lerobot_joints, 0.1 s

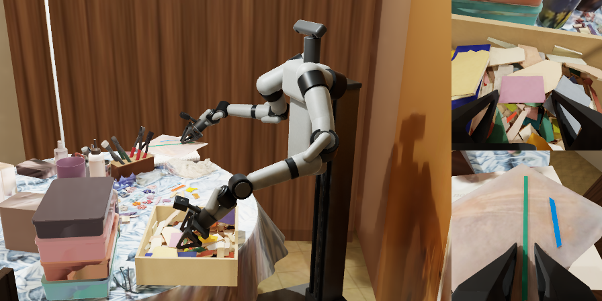R joints 32 44 52 -94 25 28 -45, 322 -617 53, 76 -6 -65, -7 -100 1, 25. L joints -20 47 -23 -83 45 29 -20, 559 297 66, 63 -36 -69, -36 -92 16, 83. Camera 880 1658 856, -30 -89 -34, -95 32 0
{"right_j1.pos": 32.3, "right_j2.pos": 43.8, "right_j3.pos": 52.5, "right_j4.pos": -93.7, "right_j5.pos": 25.3, "right_j6.pos": 28.1, "right_j7.pos": -44.5, "right_grip.pos": 28, "left_j1.pos": -20.0, "left_j2.pos": 46.7, "left_j3.pos": -23.3, "left_j4.pos": -83.2, "left_j5.pos": 45.4, "left_j6.pos": 29.2, "left_j7.pos": -20.0, "left_grip.pos": 92}

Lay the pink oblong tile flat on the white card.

{"right_j1.pos": 32.3, "right_j2.pos": 43.8, "right_j3.pos": 52.5, "right_j4.pos": -93.7, "right_j5.pos": 25.3, "right_j6.pos": 28.1, "right_j7.pos": -44.5, "right_grip.pos": 29, "left_j1.pos": -20.0, "left_j2.pos": 46.6, "left_j3.pos": -23.3, "left_j4.pos": -83.1, "left_j5.pos": 45.2, "left_j6.pos": 29.2, "left_j7.pos": -20.0, "left_grip.pos": 93}
